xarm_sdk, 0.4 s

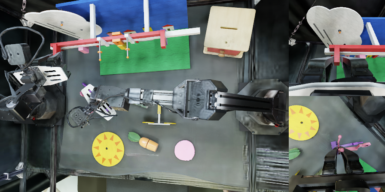R -5 171 81, -20 48 -85, 75 64 18, 5. L 154 201 321, 77 4 -63, 5 -100 0, 12. Camera 1 -209 875, 5 23 -97, 1 -97 -23
right.set_servo_cartesian([-5.0, 170.9, 81.3, 167.9, -29.2, 136.4])
right.set_gripper_position(71)
left.set_servo_cartesian([154.2, 201.5, 320.8, 179.8, -50.8, 3.1])
left.set_gripper_position(163)

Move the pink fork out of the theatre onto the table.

right.set_servo_cartesian([-52.9, 229.7, 103.3, 169.1, -42.6, 128.6])
right.set_gripper_position(0)
left.set_gripper_position(0)
